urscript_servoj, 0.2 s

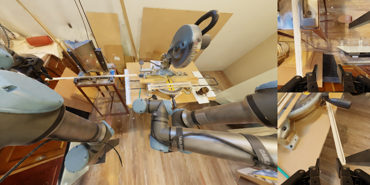R joints -16 -73 -138 -81 70 147, 270 -167 105, 22 -46 -86, -93 -36 -4, 36. L joints -45 -100 -91 -80 88 135, 489 596 249, -1 -6 -100, -100 0 1, 46. Camera 79 6 753, 46 -10 -88, -11 -99 6
servoj([-0.2823, -1.2714, -2.4136, -1.4096, 1.2292, 2.5685]) # right
rq_move(149) # right
servoj([-0.7832, -1.7395, -1.5905, -1.3978, 1.5388, 2.3580]) # left
rq_move(120) # left

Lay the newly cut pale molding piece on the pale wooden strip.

servoj([-0.0412, -1.3541, -2.4580, -1.4991, 1.2342, 2.7460]) # right
